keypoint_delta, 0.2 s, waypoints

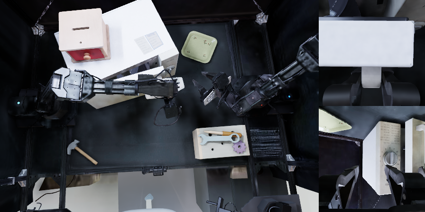R 167 850 309, -61 36 70, -75 1 -66, 45. L 3 843 272, -11 94 33, 95 1 30, 17. Camera 1010, 0 98 21, 100 0 0

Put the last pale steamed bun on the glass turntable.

R500500500503500503497500497 L499500534475499494509499500
